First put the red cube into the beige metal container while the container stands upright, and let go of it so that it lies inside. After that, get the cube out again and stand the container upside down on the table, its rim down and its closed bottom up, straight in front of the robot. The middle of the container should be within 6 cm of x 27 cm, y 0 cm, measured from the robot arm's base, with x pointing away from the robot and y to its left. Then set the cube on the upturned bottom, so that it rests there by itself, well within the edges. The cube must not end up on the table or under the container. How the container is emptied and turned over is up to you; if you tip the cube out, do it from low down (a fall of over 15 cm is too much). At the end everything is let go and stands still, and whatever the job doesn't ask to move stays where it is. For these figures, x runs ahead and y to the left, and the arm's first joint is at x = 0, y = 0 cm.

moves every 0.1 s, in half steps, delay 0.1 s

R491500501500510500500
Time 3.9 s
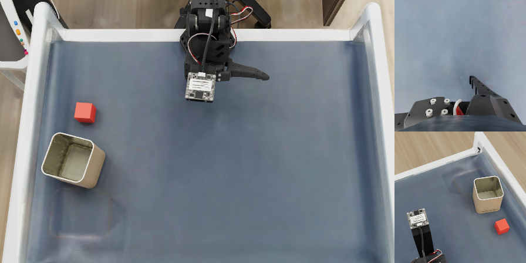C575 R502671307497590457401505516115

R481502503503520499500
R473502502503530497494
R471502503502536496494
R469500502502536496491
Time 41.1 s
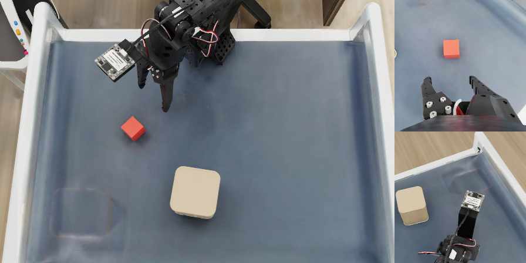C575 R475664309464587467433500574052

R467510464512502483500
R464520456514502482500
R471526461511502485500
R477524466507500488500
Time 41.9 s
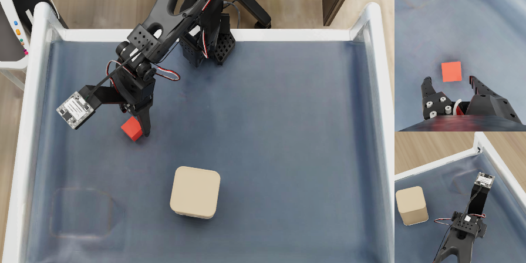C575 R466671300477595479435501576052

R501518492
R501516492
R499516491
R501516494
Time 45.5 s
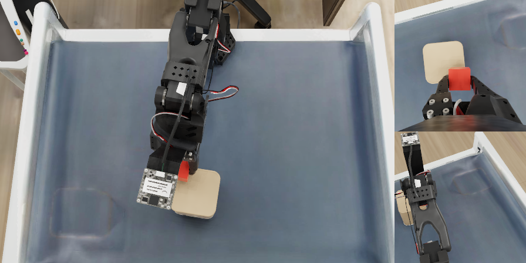C575 R490652273492593465403502526027

R506494496
R500494500
R497494503
R498496504
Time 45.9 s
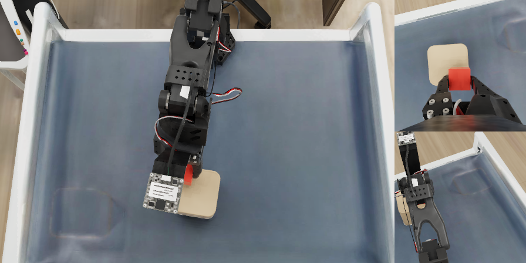C575 R491652272493593464403502524027

R498494504
R497494503
R497496503
hold
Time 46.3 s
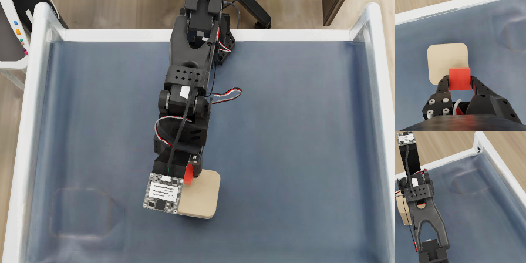C575 R491652272493593465403502524027

hold
hold
R511500485500496500490
R519502471500492500490
R520508469503490499490
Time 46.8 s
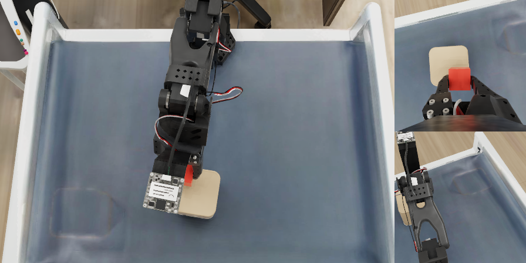C575 R492650270493593463403502523027

R517508477503492499490
R511506485
R507510490503496499490
R504516495
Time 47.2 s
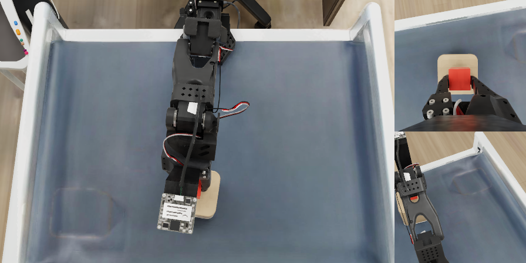C575 R494652266495593464402502518027

R504518495504498500490
R504518495
R503512493503500499490
R502516494
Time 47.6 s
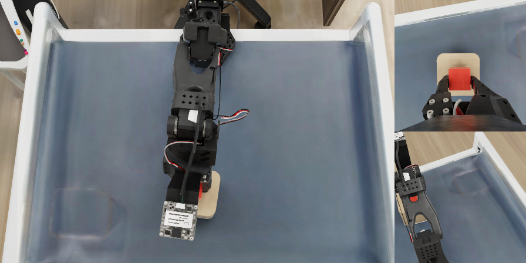C575 R495655266495595468402501518027

R503510497502498501518
R503504497500498500518
R502502496500500500515
R503502497
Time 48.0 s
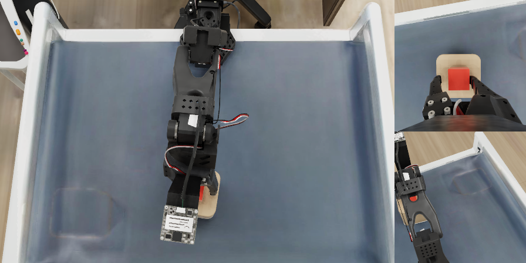C575 R495656265496595468402501518041

R503504499
R503506499
R502504501
hold
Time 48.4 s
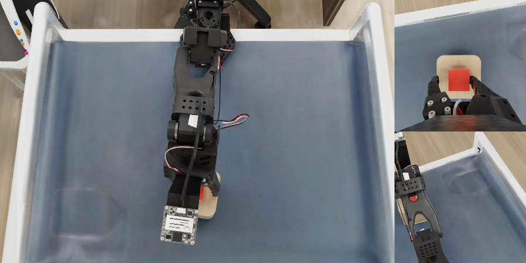C575 R495656265496595468402501518042

hold
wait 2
R495478507493502501508
R488458512487506501508
R491442527475506502512
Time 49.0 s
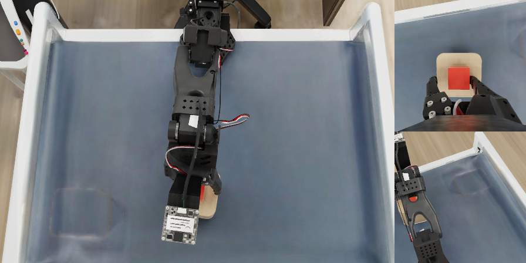C575 R495655266496595468402501517047

R496442540468504504508
R497448547465504505508
R497456547465504505505
R499458548465504505507
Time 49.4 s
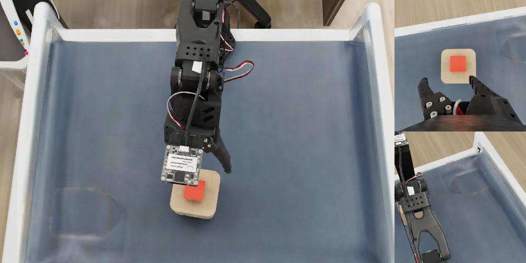C575 R495645272493587451402503518057

R499456548465504505505
R496472529479504504500
R494488508491502501500
R496498500
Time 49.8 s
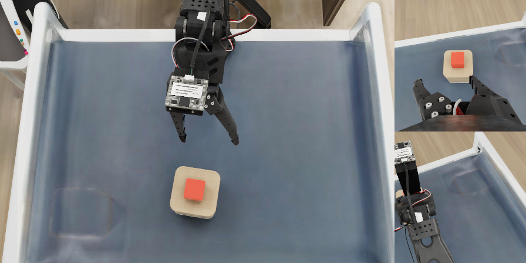C575 R496637280491575434402504518063

R496498500
R495498502
R495498502
hold
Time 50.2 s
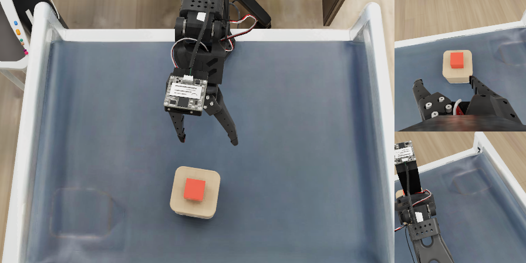C575 R496638280490575434402504519063

hold
hold
hold
hold
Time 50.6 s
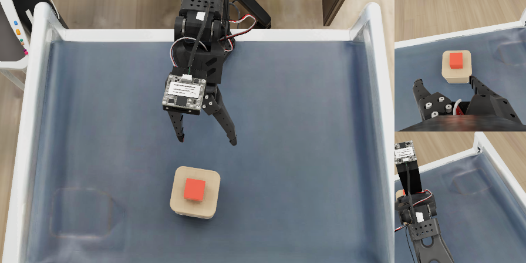C575 R495637280490574434402504519063

hold
hold
hold
hold
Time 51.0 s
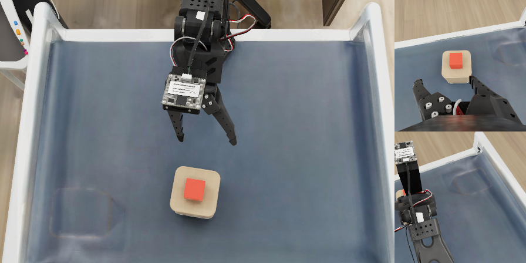C575 R495637280490574434402504519063

hold
hold
hold
hold
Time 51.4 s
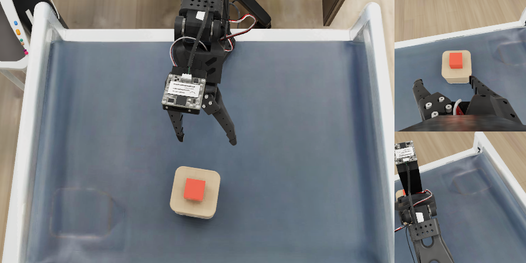C575 R495637280490574434402504519063

hold
hold
hold
hold
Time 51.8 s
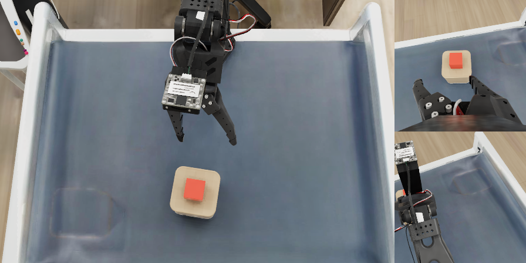C575 R495637280490574434402504519063

done
